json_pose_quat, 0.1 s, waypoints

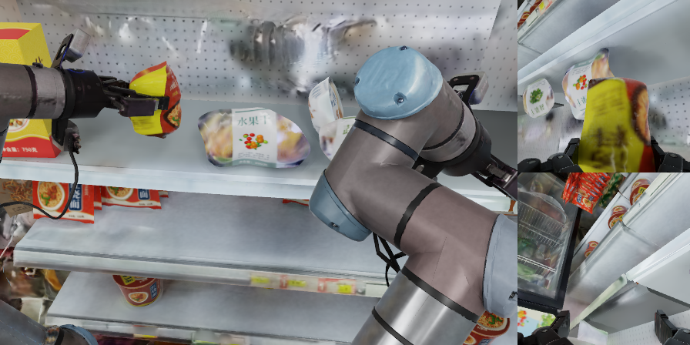R 343 -408 492, 56 -53 -64, 69 73 0, 88. L 368 152 521, 83 -44 -35, 46 89 -1, 71. Camera -250 -248 877, 76 25 -59, 31 -95 0
{"right": {"position": [0.343, -0.408, 0.492], "rotation": [0.392, 0.334, 0.843, -0.156], "gripper": 0.088}, "left": {"position": [0.368, 0.152, 0.521], "rotation": [0.553, 0.192, 0.799, -0.140], "gripper": 0.071}}

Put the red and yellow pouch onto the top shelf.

{"right": {"position": [0.342, -0.408, 0.493], "rotation": [0.391, 0.334, 0.844, -0.155]}, "left": {"position": [0.368, 0.163, 0.530], "rotation": [0.556, 0.189, 0.798, -0.137], "gripper": 0.031}}
